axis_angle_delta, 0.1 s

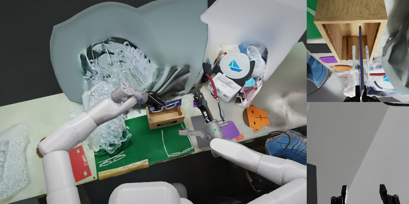R 499 -218 330, 87 35 34, -48 44 76, 58. L 528 -86 184, 11 -70 -71, 99 15 1, 3. Camera 73 -12 1133, 44 -2 -90, -6 -100 -1

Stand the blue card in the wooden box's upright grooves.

right position: 0.0 0.0 0.0
left position: 0.0 0.1 -0.5; rotation: -0.38 0.57 0.73 0.2; gripper: 0.0
